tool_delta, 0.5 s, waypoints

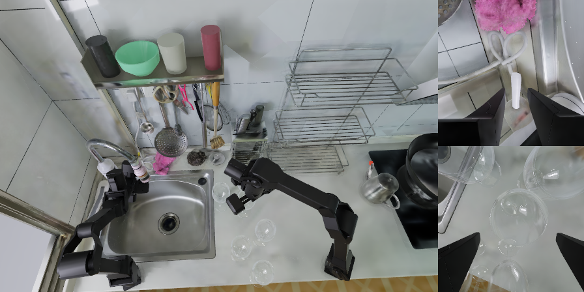R 96 802 317, -3 100 7, 84 -1 54, 86. L -401 890 476, -9 54 83, -20 81 -55, 25. Camera 976, -2 82 57, 100 2 0

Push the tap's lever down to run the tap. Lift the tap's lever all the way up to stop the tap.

R509499522500500500499 L500501526500500500501
